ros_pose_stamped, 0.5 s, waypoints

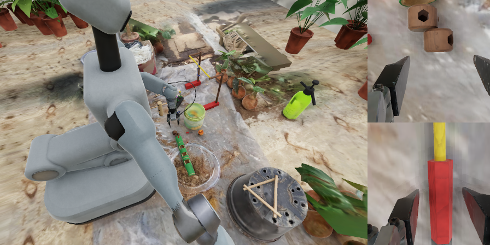R 231 -666 20, 7 5 -100, 100 -4 7, 43. L 255 168 82, -7 -34 -94, -98 22 -1, 59. Camera 61 -565 1149, 21 56 -80, 94 -35 0
right_pose: {position: {x: 0.2314, y: -0.6663, z: 0.0200}, orientation: {x: 0.720, y: 0.693, z: 0.041, w: 0.006}}
right_gripper: {position: 0.0428}
left_pose: {position: {x: 0.2551, y: 0.1680, z: 0.0821}, orientation: {x: 0.615, y: -0.769, z: 0.111, w: 0.134}}
left_gripper: {position: 0.0593}

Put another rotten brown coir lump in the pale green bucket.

right_pose: {position: {x: 0.2313, y: -0.6664, z: 0.0201}, orientation: {x: 0.720, y: 0.693, z: 0.041, w: 0.006}}
right_gripper: {position: 0.0441}
left_pose: {position: {x: 0.2512, y: 0.1529, z: 0.0378}, orientation: {x: 0.619, y: -0.766, z: 0.112, w: 0.134}}
left_gripper: {position: 0.0602}
